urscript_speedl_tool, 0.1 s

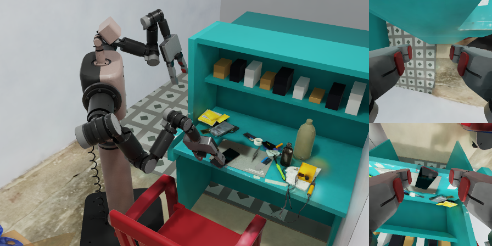R 142 1221 1447, 32 84 44, -89 12 43, 106. L -25 1026 2000, 27 96 6, -51 19 -84, 106. Camera 1294, 0 56 83, 100 0 0

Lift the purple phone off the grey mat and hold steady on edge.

speedl(in_tool([-0.051, -0.012, 0.047, 0.15, -0.14, 0.59]), a=5) # right
rq_move(0) # right
speedl(in_tool([0.000, 0.000, 0.000, 0.00, 0.00, 0.00]), a=5) # left
rq_move(0) # left
